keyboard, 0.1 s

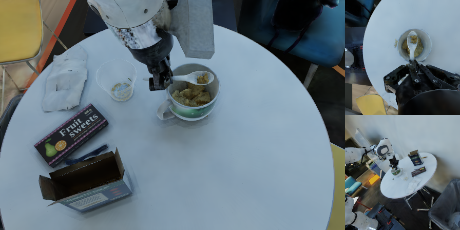R -9 427 310, 20 97 15, 0 16 -99, 11. Camera 541, 0 89 46, 100 0 0

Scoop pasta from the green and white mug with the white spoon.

> a3 r1 l2 x11
